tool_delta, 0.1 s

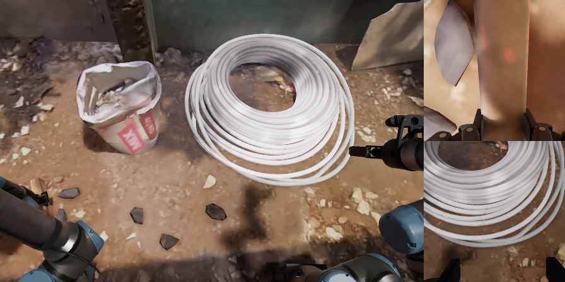R 507 648 318, 1 89 46, 100 -1 -1, 88. L -670 1167 252, 0 100 -1, -90 0 -44, 42. Camera 1223, 7 89 46, 100 -7 0

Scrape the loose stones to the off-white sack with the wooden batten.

L500485501500500493459
